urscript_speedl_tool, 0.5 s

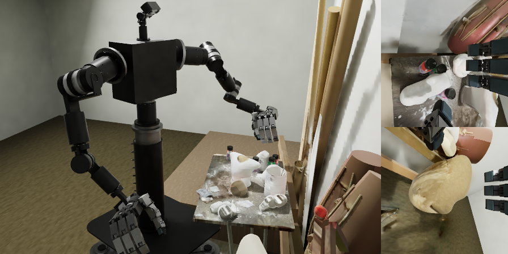R -134 799 1031, 57 77 -28, 52 -8 85, 114, tips -112 -40 144, -161 -173 131, -137 -196 130, -110 -215 123. L 398 727 1796, 11 98 -18, 33 -21 -92, 61, tips -111 58 136, -122 129 137, -96 147 136, -72 166 128. Base. Head 28 52. Camera 895, 0 34 94, 100 0 0

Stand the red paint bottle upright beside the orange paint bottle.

speedl(in_tool([-0.001, 0.001, 0.001, 0.00, 0.00, 0.00]), a=5) # right
rq_move(0) # right
set_thumb([0.000, 0.000, 0.000]) # right
set_index([0.000, 0.000, 0.000]) # right
set_middle([0.000, 0.000, 0.000]) # right
set_ring([0.000, 0.000, 0.000]) # right
speedl(in_tool([0.130, 0.070, 0.153, 0.33, 0.21, -0.27]), a=5) # left
rq_move(120) # left
set_thumb([0.000, 0.000, 0.000]) # left
set_index([0.000, 0.000, 0.000]) # left
set_middle([0.000, 0.000, 0.000]) # left
set_ring([0.000, 0.000, 0.000]) # left
set_base([0.000, 0.000, 0.000])
set_head([0.00, 0.00])
